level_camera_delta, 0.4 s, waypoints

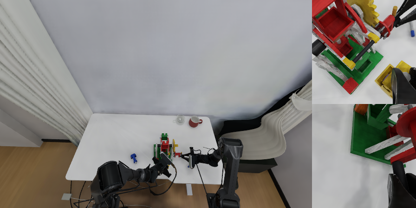R 229 1017 361, -77 56 31, -2 -51 86, 12. L 88 910 277, 49 72 50, 69 4 -72, 11. Camera 1103, 2 75 66, 100 -2 0

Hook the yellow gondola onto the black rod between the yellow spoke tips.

R500499498499500501488 L497486519499496500489
